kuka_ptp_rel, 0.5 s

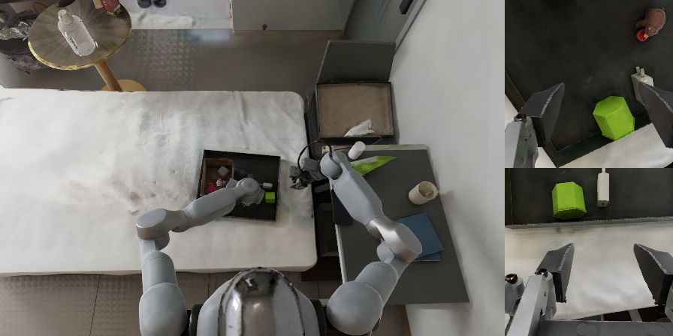R joints -15 47 -26 73 2 -23 -64, 552 -189 153, 14 40 -91, 98 -18 7, 54. L joints 7 -72 55 -79 -147 -35 -64, 518 -4 96, 30 -6 -95, 84 -45 30, 67. Camera 41 17 1451, 41 -2 -91, -3 -100 1

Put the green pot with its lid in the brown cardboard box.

R: GRIP(54.2)
L: PTP_REL {A1 10.63, A2 -4.38, A3 -9.45, A4 0.02, A5 5.95, A6 -9.50, A7 4.56}
L: GRIP(66.9)
